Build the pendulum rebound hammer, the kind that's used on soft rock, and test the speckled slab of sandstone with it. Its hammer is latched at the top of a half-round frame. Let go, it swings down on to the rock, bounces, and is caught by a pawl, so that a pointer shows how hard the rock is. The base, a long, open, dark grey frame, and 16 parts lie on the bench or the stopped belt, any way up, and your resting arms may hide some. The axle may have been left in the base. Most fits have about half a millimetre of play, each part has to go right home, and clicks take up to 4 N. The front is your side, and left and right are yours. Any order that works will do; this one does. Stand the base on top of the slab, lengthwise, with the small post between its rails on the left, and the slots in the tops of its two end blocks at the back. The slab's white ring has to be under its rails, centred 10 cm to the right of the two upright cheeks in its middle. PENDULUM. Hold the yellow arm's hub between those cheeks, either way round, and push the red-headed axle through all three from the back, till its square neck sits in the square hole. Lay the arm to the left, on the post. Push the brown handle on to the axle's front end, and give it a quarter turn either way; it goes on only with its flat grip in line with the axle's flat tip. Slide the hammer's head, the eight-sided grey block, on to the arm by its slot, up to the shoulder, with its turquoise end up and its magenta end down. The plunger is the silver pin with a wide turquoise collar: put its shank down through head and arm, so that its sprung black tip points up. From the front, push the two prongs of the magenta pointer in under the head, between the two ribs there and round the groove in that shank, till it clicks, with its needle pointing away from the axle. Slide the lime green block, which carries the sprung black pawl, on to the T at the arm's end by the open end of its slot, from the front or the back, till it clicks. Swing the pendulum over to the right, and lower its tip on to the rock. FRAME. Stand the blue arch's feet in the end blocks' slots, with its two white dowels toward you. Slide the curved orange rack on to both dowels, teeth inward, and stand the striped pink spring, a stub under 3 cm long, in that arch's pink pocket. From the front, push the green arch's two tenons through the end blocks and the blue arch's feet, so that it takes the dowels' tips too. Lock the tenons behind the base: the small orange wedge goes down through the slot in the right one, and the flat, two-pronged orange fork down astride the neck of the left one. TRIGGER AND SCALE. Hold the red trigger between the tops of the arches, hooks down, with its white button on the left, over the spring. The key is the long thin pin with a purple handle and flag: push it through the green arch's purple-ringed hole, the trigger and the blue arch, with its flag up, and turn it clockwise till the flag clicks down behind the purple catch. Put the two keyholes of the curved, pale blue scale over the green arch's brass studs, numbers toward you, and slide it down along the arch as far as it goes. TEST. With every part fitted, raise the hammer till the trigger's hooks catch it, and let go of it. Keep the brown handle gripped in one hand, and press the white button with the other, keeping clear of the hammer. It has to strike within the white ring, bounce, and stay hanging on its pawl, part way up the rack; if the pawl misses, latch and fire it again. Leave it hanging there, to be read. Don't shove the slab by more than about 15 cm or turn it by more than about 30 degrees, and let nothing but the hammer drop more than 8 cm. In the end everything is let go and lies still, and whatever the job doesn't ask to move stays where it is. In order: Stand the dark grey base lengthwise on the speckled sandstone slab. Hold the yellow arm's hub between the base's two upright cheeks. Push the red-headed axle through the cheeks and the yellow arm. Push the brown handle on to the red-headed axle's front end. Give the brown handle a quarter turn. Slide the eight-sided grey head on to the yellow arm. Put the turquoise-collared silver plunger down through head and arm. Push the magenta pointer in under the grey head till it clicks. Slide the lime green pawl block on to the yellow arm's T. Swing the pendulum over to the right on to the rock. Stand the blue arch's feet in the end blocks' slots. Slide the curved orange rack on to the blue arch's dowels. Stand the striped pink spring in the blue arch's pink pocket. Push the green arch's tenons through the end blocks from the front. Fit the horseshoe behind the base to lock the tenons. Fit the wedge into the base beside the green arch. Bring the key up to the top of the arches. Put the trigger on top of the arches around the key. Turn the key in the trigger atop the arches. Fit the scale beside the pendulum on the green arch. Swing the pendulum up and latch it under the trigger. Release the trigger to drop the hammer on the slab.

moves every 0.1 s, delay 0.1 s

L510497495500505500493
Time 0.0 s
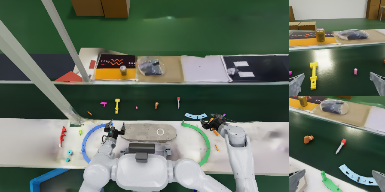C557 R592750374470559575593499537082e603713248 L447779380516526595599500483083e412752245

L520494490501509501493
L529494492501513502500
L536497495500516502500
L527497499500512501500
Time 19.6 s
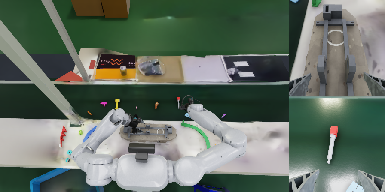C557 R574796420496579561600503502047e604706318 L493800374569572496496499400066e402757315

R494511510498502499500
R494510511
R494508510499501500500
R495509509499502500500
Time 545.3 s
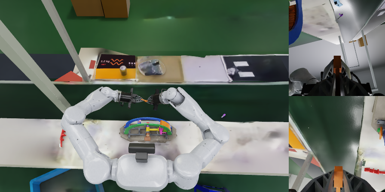C557 R497752404434571525487522403009e592724332 L495746404597522491513478597005e403695346

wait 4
R500499499501499500514
R500499499501499500514
R500500500500500500511
hold
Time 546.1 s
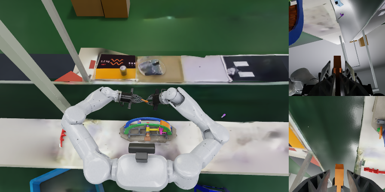C557 R497751404434571525487523403021e592724332 L495746403597522491514478596005e403695346

hold
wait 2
R504496498
R508492497
R510488496
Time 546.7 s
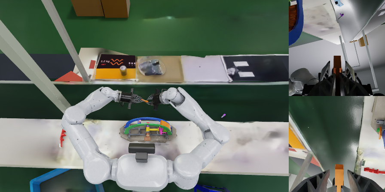C557 R499750404434571525487522403021e593724332 L495746403597522491514478597005e403696346

R510489497
R510489497
R510489496
R510489496
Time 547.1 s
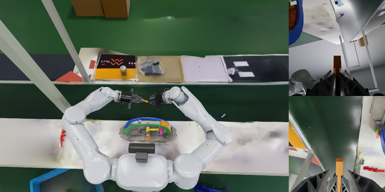C557 R502746402434571525487522403021e595722330 L495746403597522491514478597005e403696346

R509490496
R505494498
R502498499
hold
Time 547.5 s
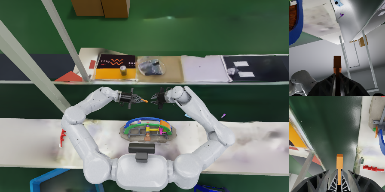C557 R505744401434571526487523403021e596720328 L495746403597522491514478597005e403695346

hold
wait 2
R502497498500500503518 L500496500497498500496
R505496498501500507519 L500492501493497499496
R507498499501502512511 L500493500488495498496
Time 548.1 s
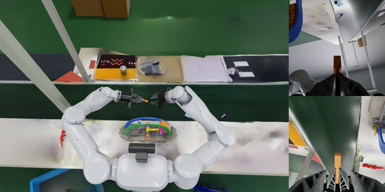C557 R505742401431567526486523404038e598722326 L495745404598521493511482598005e402695345

R506502499500502516500 L500497499484494497496
R506507498499502517500 L500498498483494497496
R506510499499502517500 L500500498483494497496
R506511499499502517500 L500500498482494496496
